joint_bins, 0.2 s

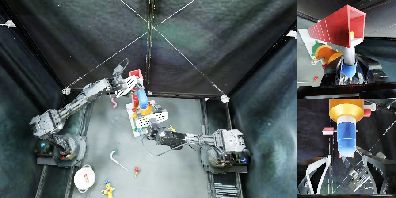R joints 2 9 -22 -58 81 -108, 164 0 401, 83 29 -48, -33 94 0, 61. L joints 34 1 -18 -4 59 -78, 263 37 380, 35 -63 -69, 21 -67 72, 36. Camera -207 7 1226, 44 -2 -90, 4 -100 4

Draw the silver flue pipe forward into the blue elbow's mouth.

128 128 128 128 128 128 255 127 127 129 130 128 127 228
